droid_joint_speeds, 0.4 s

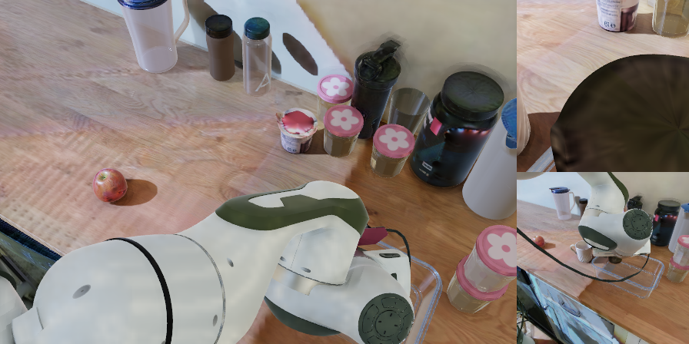R joints -7 -12 -21 -149 61 144 -67, 464 -149 72, 54 37 -76, 56 -83 -1, 73. Camera 41 -239 882, 52 28 -81, 48 -88 0

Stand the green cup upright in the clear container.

[0.04, 0.15, -0.03, 0.02, 0.22, 0.02, -0.23, 0.13]
